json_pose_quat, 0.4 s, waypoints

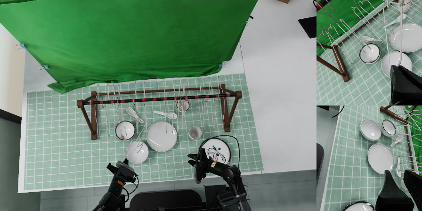R 209 -119 250, 35 65 -67, 87 4 49, 25. L 216 194 259, 72 -21 -66, -53 -78 -33, 2. Camera 165 41 1524, 24 -2 -97, -7 -100 0
{"right": {"position": [0.209, -0.119, 0.250], "rotation": [0.071, -0.568, -0.716, -0.399], "gripper": 0.025}, "left": {"position": [0.216, 0.194, 0.259], "rotation": [0.036, -0.850, 0.329, -0.410], "gripper": 0.002}}

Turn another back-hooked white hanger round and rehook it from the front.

{"right": {"rotation": [0.072, -0.568, -0.716, -0.399], "gripper": 0.026}, "left": {"position": [0.208, 0.127, 0.240], "rotation": [-0.046, -0.703, 0.574, -0.419], "gripper": 0.000}}
